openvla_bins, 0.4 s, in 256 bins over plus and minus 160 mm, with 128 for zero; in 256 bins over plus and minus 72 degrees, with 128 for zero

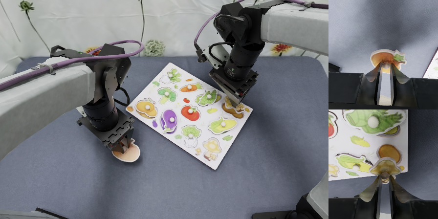R 192 -24 627, -4 48 88, 72 -59 36, 12. L -101 87 552, -4 50 86, 66 -64 40, 13. Camera 584, 4 -50 -86

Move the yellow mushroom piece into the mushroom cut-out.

111 149 114 128 144 151 0 128 128 128 128 128 128 0
